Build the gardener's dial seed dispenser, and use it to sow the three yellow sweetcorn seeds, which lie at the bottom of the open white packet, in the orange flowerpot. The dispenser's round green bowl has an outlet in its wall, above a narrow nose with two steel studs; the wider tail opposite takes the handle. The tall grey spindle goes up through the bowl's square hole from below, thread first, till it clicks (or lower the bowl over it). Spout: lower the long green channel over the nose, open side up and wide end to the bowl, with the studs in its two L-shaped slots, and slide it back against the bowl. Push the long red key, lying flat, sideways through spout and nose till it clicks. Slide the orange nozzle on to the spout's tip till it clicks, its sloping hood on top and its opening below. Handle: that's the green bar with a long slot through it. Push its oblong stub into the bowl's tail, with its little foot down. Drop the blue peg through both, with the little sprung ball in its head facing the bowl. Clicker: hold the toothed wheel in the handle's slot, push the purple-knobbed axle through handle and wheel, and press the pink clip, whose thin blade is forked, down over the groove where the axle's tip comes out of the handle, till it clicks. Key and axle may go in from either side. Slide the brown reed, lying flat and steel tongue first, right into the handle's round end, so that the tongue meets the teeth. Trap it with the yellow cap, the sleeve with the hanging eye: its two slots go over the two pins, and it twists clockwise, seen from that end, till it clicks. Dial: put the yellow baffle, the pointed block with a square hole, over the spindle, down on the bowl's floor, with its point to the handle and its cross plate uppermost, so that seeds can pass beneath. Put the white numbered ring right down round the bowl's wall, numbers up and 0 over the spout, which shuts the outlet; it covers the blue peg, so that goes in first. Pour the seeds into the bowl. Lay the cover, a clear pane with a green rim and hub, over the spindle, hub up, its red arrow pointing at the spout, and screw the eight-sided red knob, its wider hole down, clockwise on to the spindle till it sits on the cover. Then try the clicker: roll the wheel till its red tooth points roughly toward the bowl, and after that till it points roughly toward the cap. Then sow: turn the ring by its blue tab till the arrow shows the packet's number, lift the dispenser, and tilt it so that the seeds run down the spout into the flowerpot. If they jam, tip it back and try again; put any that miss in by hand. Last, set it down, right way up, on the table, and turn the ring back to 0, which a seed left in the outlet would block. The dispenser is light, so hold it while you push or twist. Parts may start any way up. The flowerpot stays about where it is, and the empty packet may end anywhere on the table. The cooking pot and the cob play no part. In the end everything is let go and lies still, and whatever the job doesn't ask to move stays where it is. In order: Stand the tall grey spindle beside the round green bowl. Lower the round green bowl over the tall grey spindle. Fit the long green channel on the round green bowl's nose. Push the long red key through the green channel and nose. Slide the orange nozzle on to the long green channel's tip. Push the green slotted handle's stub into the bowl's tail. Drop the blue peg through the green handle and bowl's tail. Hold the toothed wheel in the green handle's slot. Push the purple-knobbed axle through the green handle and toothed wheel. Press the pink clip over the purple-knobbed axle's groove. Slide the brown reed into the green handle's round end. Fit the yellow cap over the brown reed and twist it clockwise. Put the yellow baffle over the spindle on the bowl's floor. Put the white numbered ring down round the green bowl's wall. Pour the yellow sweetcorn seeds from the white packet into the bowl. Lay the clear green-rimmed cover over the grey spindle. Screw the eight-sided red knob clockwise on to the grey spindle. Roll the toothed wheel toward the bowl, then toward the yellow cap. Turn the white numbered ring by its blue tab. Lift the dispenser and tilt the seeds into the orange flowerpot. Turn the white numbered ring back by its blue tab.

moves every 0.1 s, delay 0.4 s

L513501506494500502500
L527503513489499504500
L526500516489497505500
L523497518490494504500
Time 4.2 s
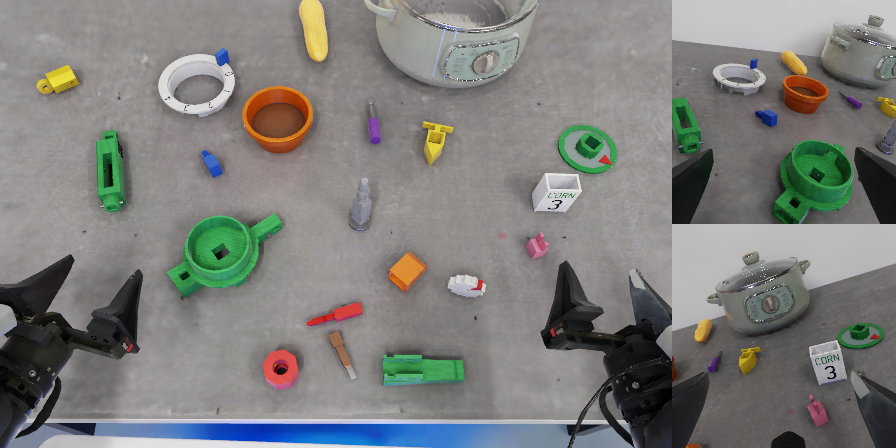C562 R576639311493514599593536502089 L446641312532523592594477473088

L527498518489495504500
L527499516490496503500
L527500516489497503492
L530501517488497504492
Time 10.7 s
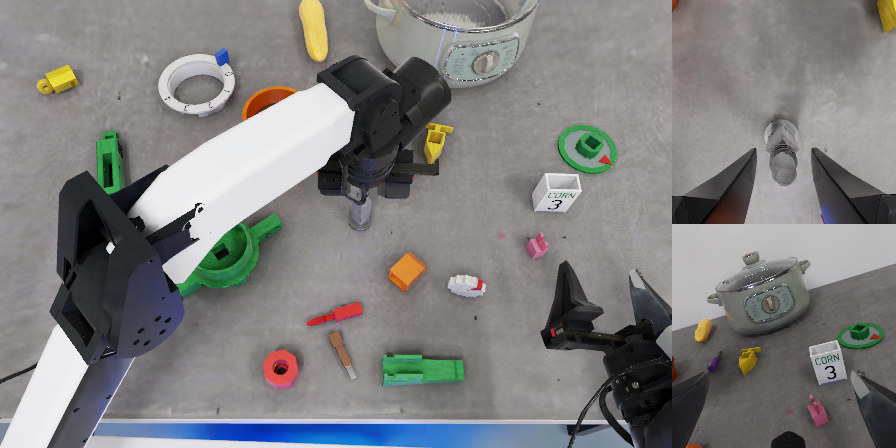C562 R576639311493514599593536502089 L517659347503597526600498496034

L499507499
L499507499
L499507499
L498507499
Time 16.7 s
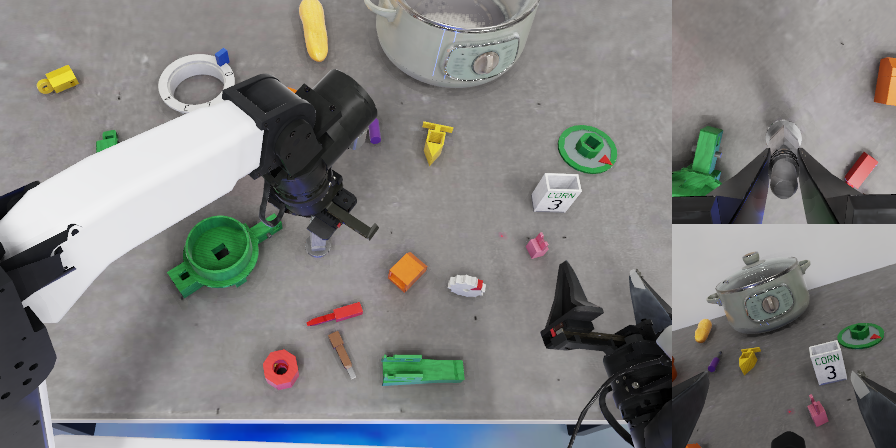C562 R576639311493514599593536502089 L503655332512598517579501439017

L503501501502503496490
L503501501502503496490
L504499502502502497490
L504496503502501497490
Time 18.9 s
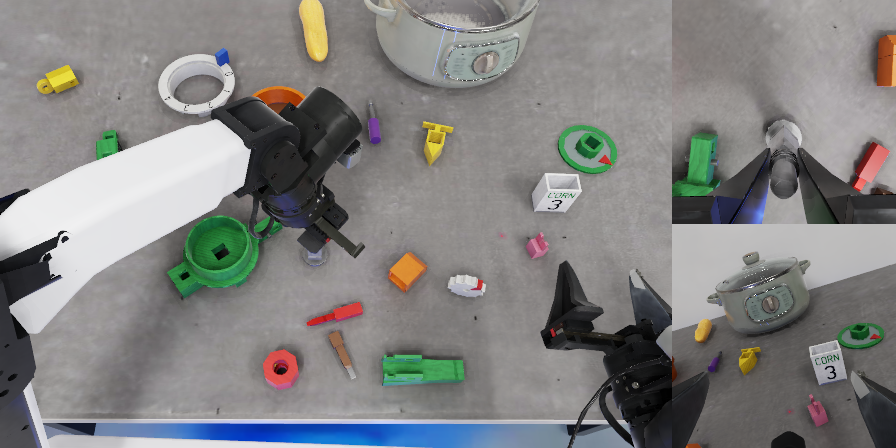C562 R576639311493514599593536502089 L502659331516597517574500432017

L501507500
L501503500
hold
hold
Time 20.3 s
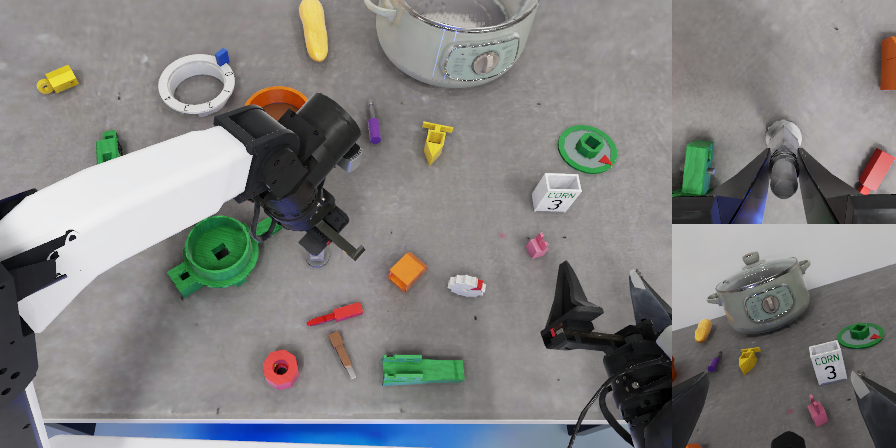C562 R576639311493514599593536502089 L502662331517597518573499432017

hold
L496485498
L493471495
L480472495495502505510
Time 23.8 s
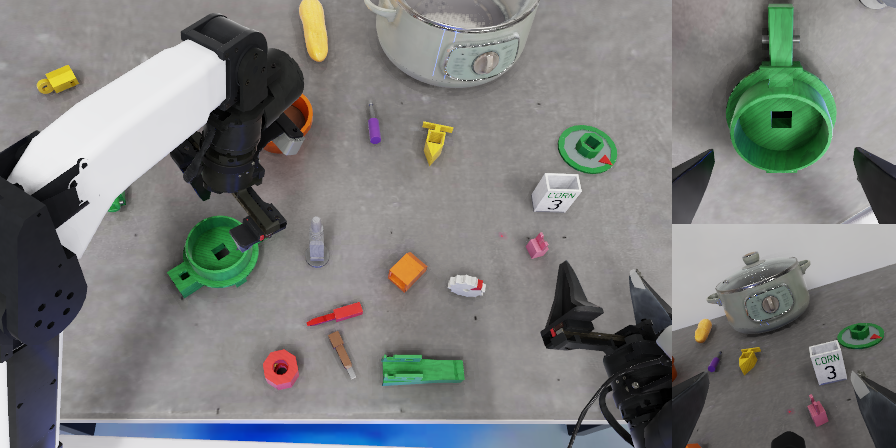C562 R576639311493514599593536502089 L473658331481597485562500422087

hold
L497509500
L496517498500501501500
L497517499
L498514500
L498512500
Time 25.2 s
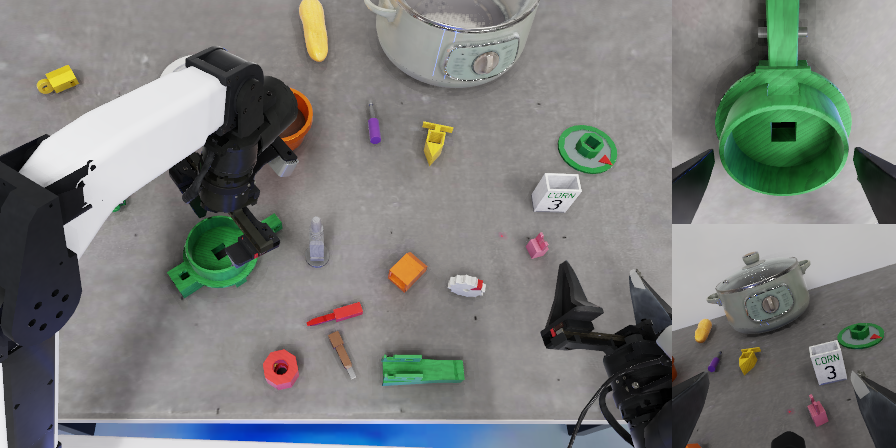C562 R576639311493514599593536502089 L470666329479597484562500421087

L500502501500500500460
L500501501500500500460
L500501501500500500460
L500501501500500500460
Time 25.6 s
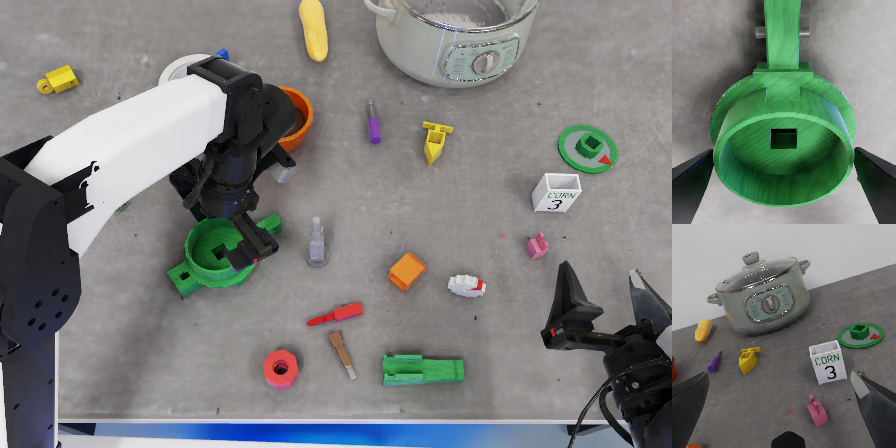C562 R576639311493514599593536502089 L470669329479596484562500421087

hold
hold
hold
hold
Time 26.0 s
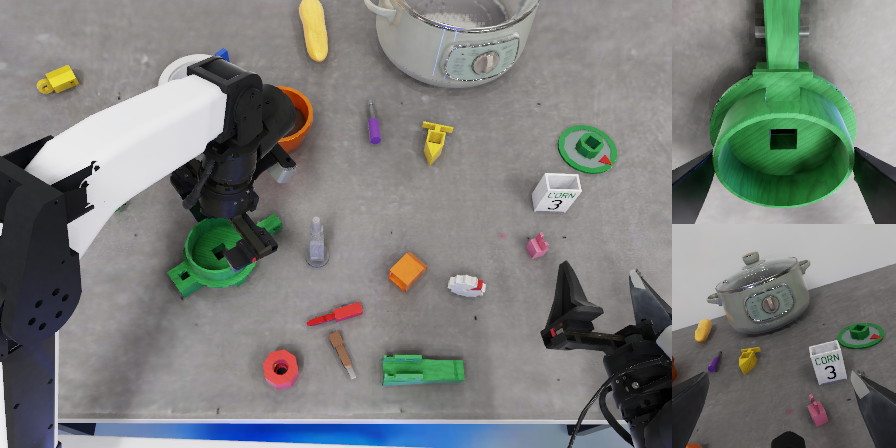C562 R576639311493514599593536502089 L470669329479596484562500421083

L500485500
L500469500501498500490
L501460498503491499490
L502459495504484499490
L503466495506480498490
L504471495507480496490
L505474496507480495490
L506476498507480495490
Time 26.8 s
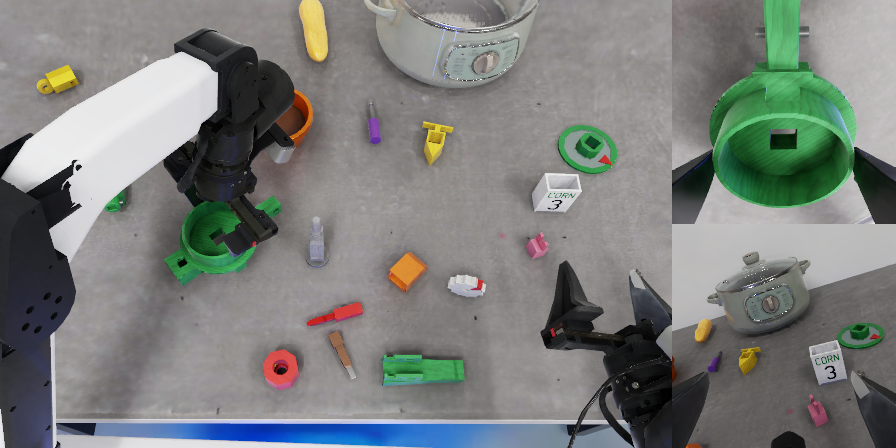C562 R576639311493514599593536502089 L470659330481597486566502425083

L507479498506479495490
L507481498505478495490
L508483498505478494490
L509484498504478494490
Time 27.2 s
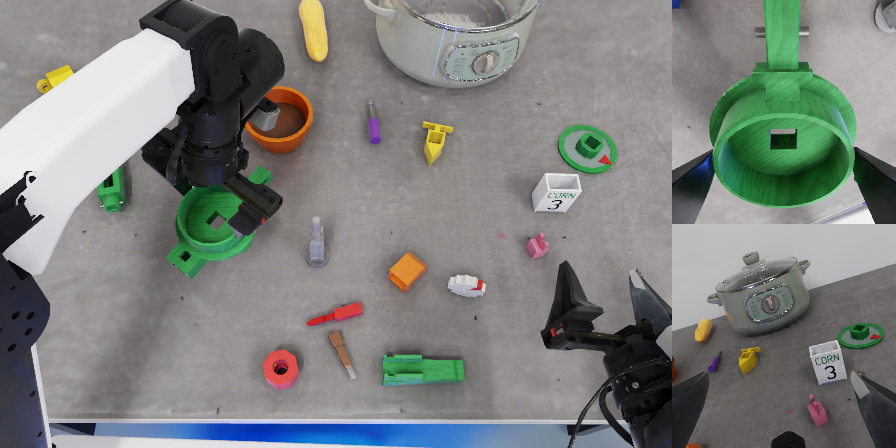C562 R576639311493514599593536502089 L472649330488599492582506443083

L510487499503478495490
L511489498502479495490
L512490498501479495490
L512490499501478495490
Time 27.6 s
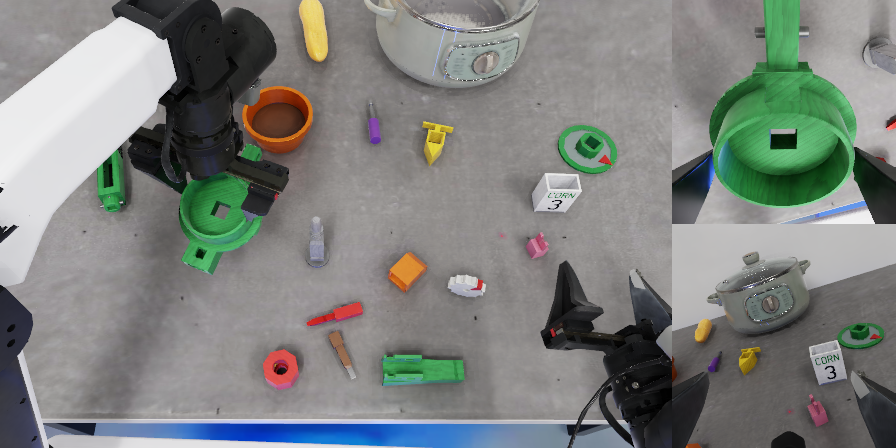C562 R576639311493514599593536502089 L474643331495600496594503467083

L512492499501478496490
L512494498500478496490
L512495499499478496490
L512496499499477496490
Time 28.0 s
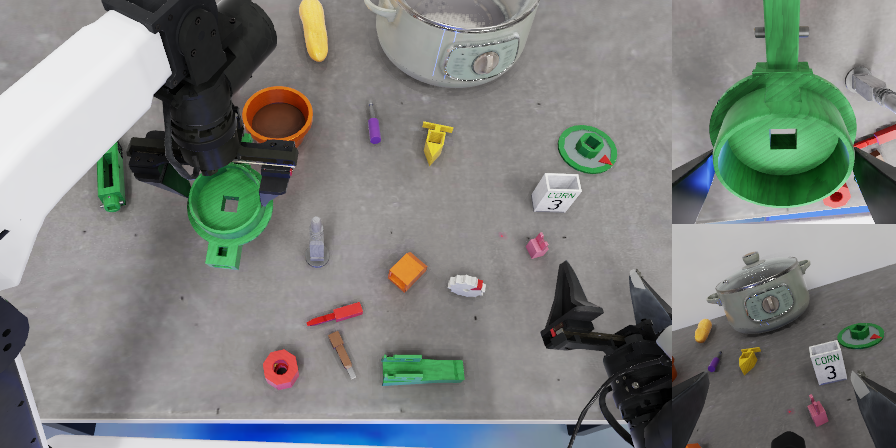C562 R576639311493514599593536502089 L477640331501600498600498493083

L512496499498478497490
L513496499498478496490
L512496499498478496490
L512496499498478497490
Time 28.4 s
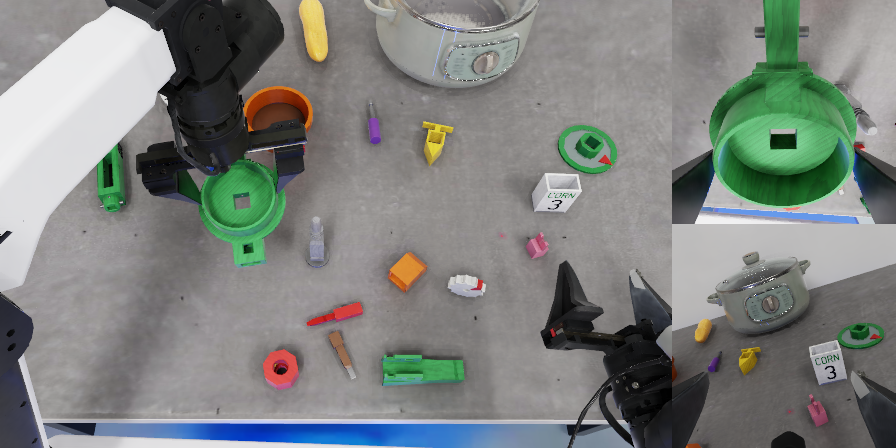C562 R576639311493514599593536502089 L481639331505600498598495517083

L513496499498478497490
L512496499497478497490
L512496499497478497490
L512496499496478497490
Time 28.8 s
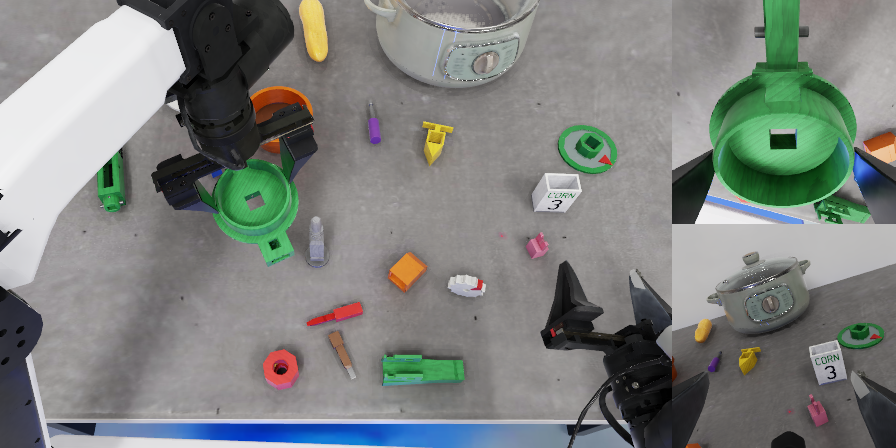C562 R576639311493514599593536502089 L485638332510599497588493547083

L513496498497478497490
L512496498497478497490
L512496498496478497490
L512496499496478497490
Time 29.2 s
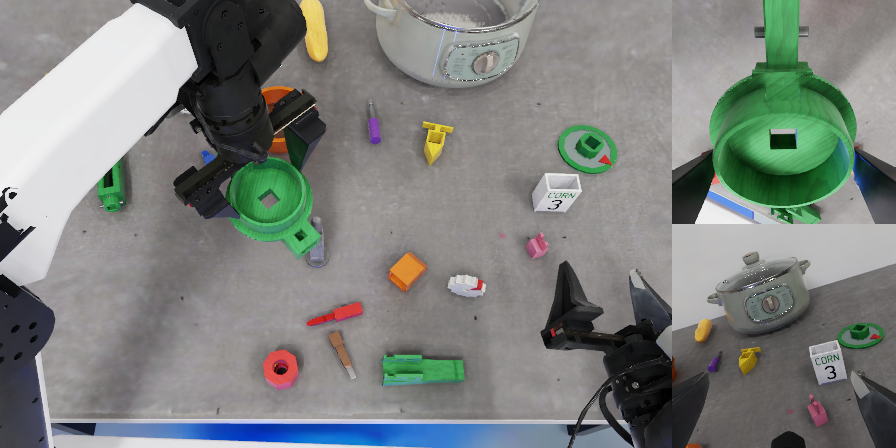C562 R576639311493514599593536502089 L489638333513599497572492569083

L512497499496478497490
L512497498496478496490
L512497499497478496490
L512497499497478496490
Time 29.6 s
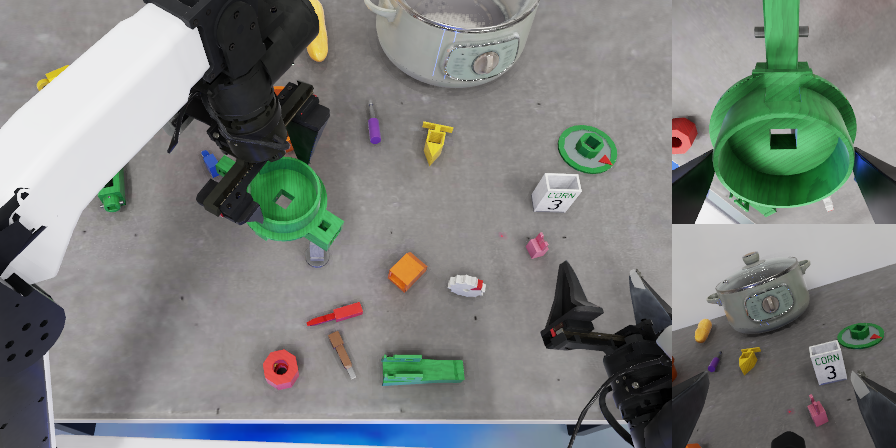C562 R576639311493514599593536502089 L492637333517598497551494586083

L512499498497479496490
L512500498496479495490
L509503498497485496490
L505504498499491498490
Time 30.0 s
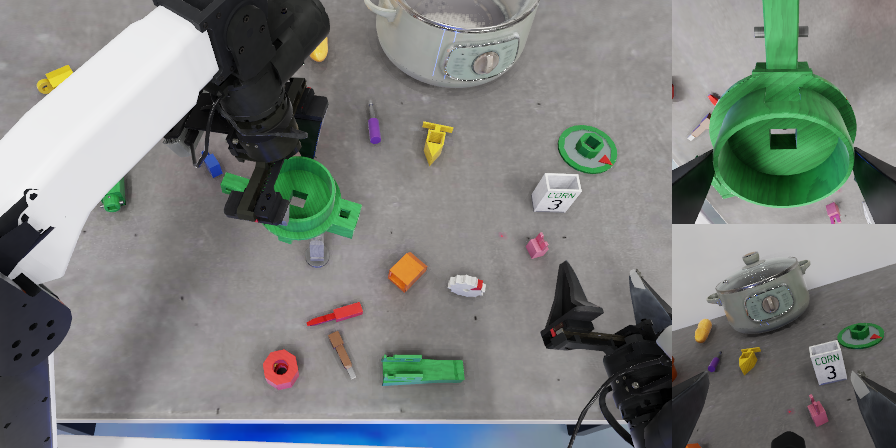C562 R576639311493514599593536502089 L496637333521598498526497597083

L503504498500495499490
L503504498500497499490
L503505498499497498490
L503505498499497498490
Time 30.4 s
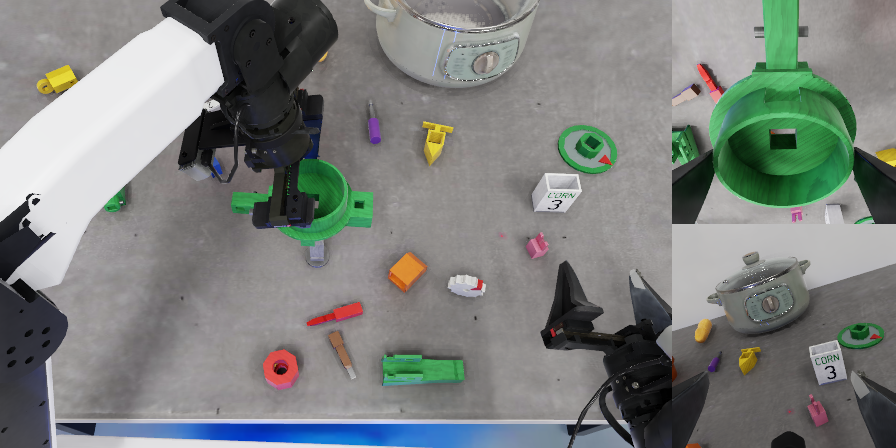C562 R576639311493514599593536502089 L499639333525597499504500600083

L502501498
L502498498
L501497498
L501497497
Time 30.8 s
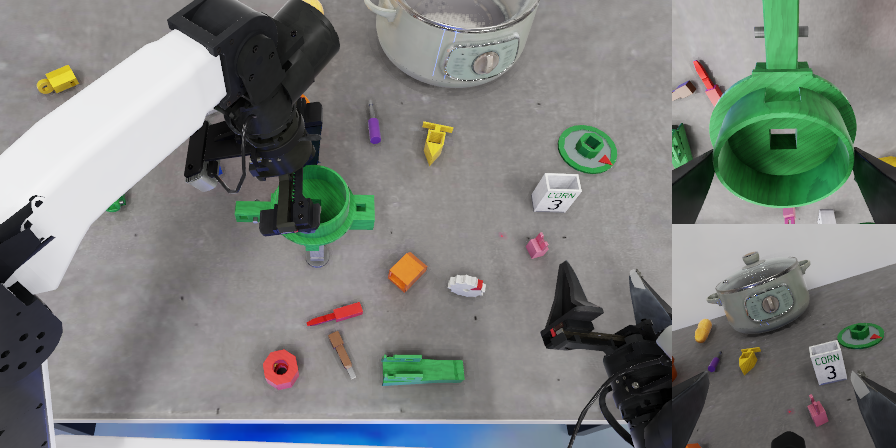C562 R576639311493514599593536502089 L499642333526597500499500600083

L500497497
L500497497
L501497497
L501498497
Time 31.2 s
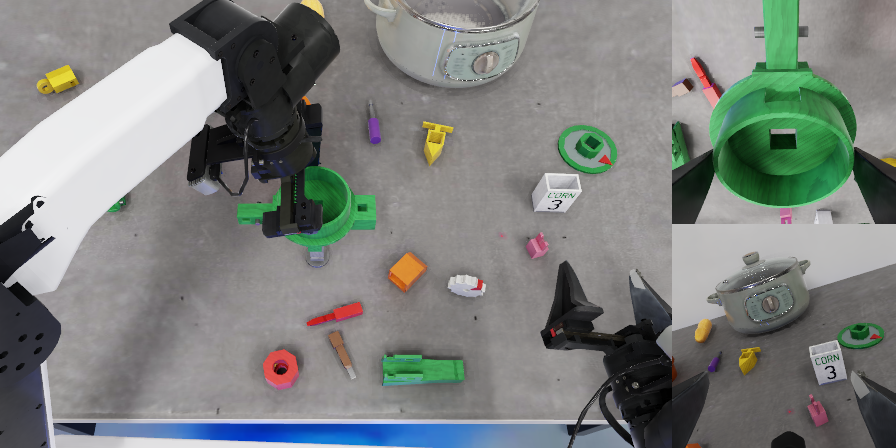C562 R576639311493514599593536502089 L500643333526596500498500600083

L501498497
L501498497
L500497497
L500497497
L501498497
L501498498
L500498498
L500499498
L501498498
L501498498
L501498498
L501498498
L501498498
L501498498
L501498498
L501499498
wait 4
L500501500
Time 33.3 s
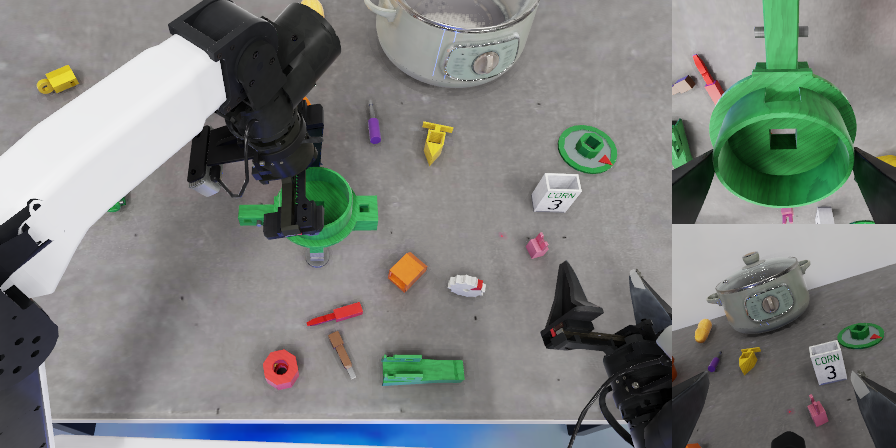C562 R576639311493514599593536502089 L500642332527596500498500600083

L500503500
L500505500
L500506501
L500510501
L500514501
L501519502
L501521502
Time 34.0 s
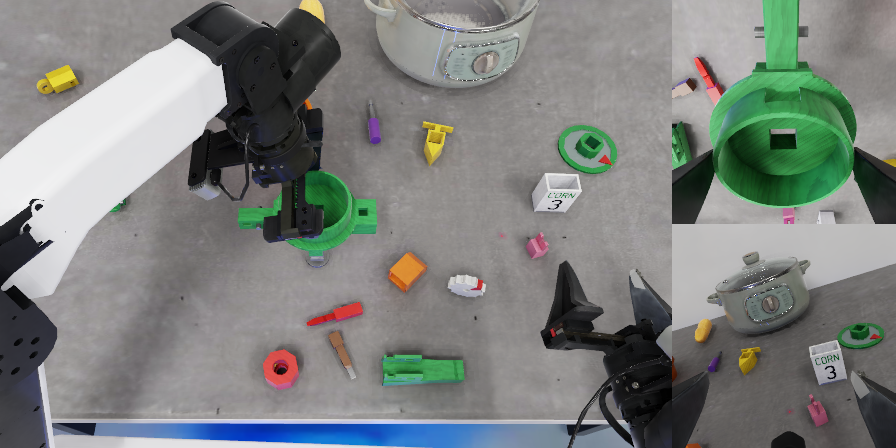C562 R576639311493514599593536502089 L500644332526596500498501600083

L501522503
L501522503
L501522503
L500523503
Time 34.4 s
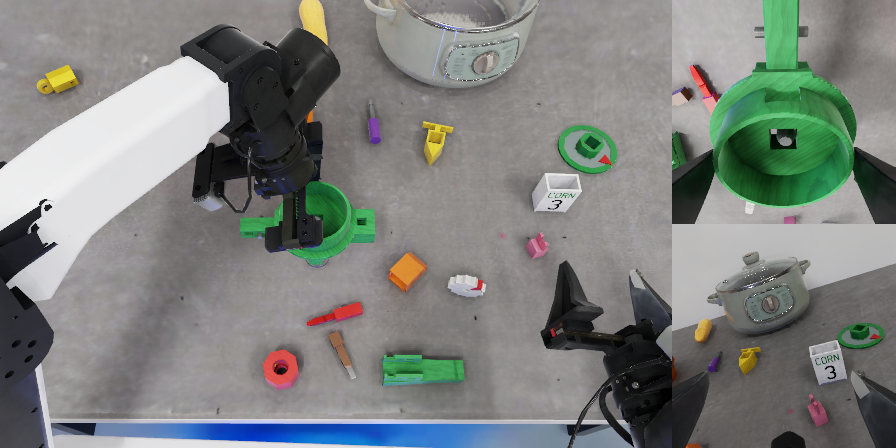C562 R576639311493514599593536502089 L500650332526596499498501600083

L501523503
L500524503
L499517502
L499515502
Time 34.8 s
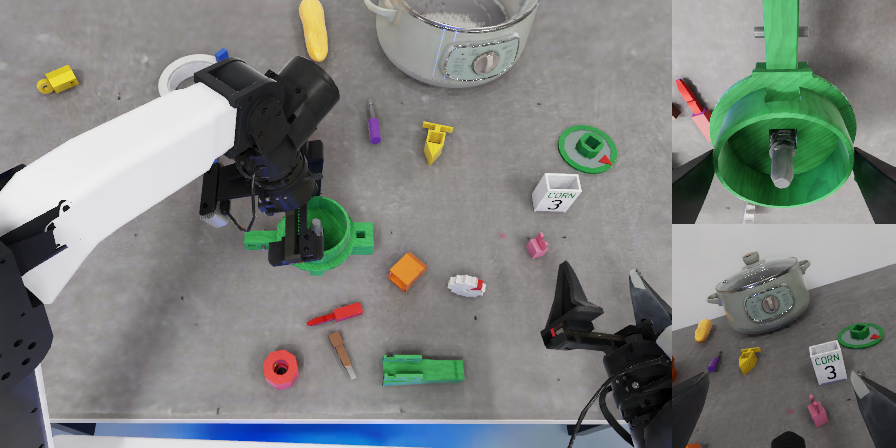C562 R576639311493514599593536502089 L500658332527596500498501600083

L498514502
L498515502
L497514502
L497512502
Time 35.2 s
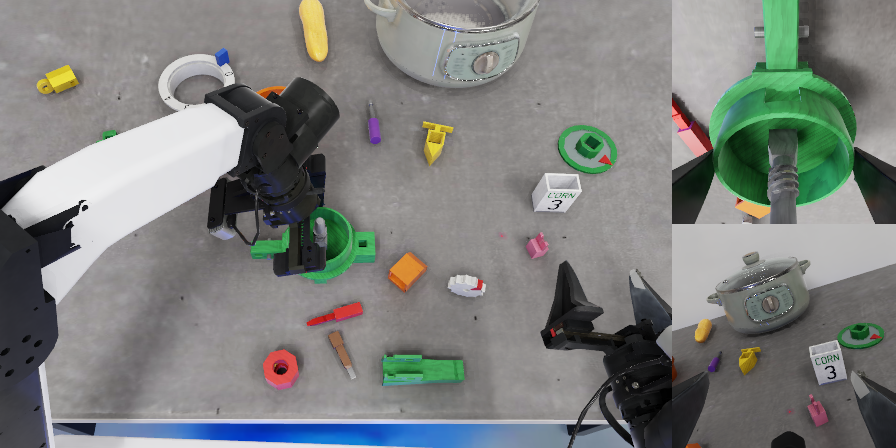C562 R576639311493514599593536502089 L501665332528596500498501600083

L497510502
L496509501
L495508501
L495508501500500503490
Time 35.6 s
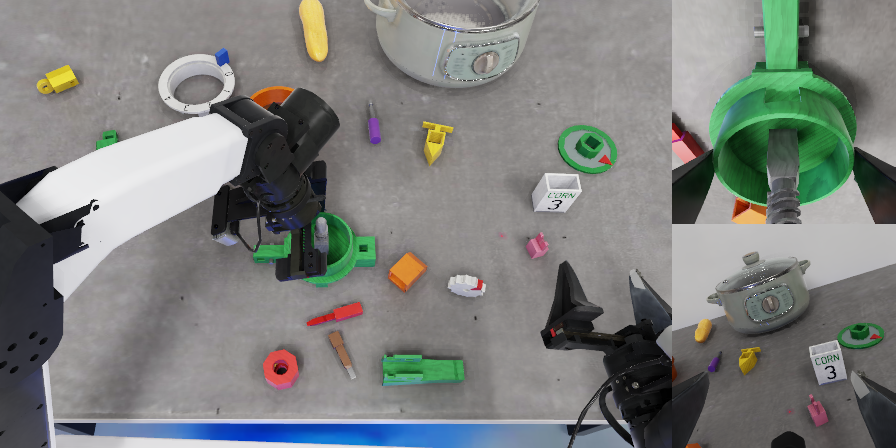C562 R576639311493514599593536502089 L501669332529596500498501600083

L495508501500500503490
L495504501500500503490
L495501501500500503490
L495501501500500503490
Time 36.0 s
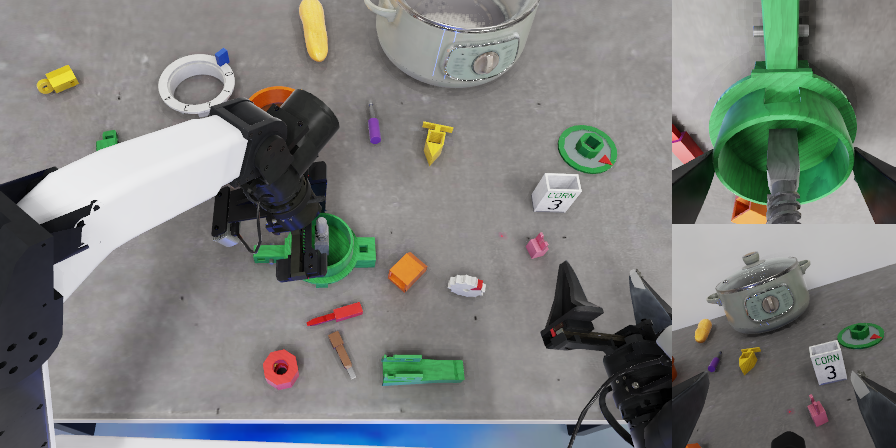C562 R576639311493514599593536502089 L502669332529596500498500600083

L495501501
L496501501
L497501501
L497501501
L497501502
L497501501
L497501501
L497502501
L497501502
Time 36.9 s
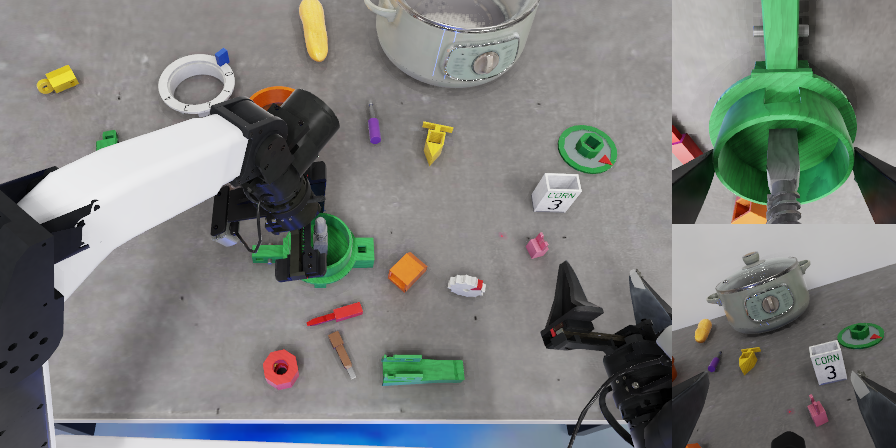C562 R576639311493514599593536502089 L501669332528596500498501600083

L497501502
L497502501
L497501501
R494504497494501505500 L499501501
R487508495487502509500 L500500500500500500490
R486512493483504512500
R489514493483507512500
R490514493483508512500
R490512493483509512500
R489512493483509512500
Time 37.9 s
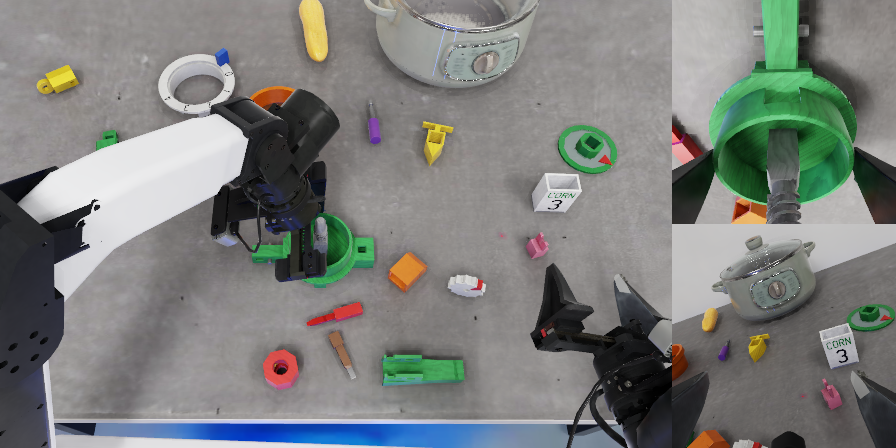C562 R572640310490520597592540501089 L501669332528596500498501600083

R488512493483509512500
R488512493483510511495
R488512492483511511495
R488512492483512510492
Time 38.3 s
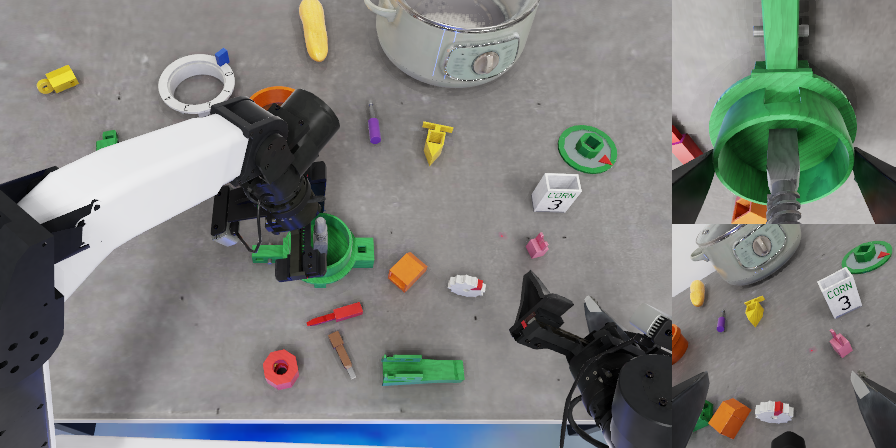C562 R565645306492542590583553483089 L501669332528596500498501600083

R488512492483512510494
R488512492484512509491
R487512491483511509493
R486512491483512508490
